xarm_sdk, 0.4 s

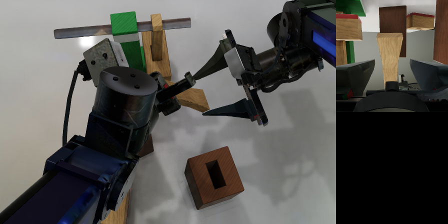R 433 -88 131, -14 96 -26, -99 -14 2, 61. L 432 -10 218, 62 -36 -70, -11 84 -53, 16. Camera 216 11 802, 28 -5 -96, -18 -98 0
right.set_servo_cartesian([433.3, -87.6, 130.9, 176.0, 74.9, -86.1])
right.set_gripper_position(618)
left.set_servo_cartesian([431.7, -9.5, 217.7, -142.6, 28.9, -152.3])
left.set_gripper_position(164)

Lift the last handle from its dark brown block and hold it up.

right.set_servo_cartesian([434.4, -66.6, 129.5, 178.6, 74.9, -83.9])
right.set_gripper_position(216)
left.set_servo_cartesian([431.8, -9.6, 217.9, -142.6, 28.9, -152.3])
left.set_gripper_position(0)
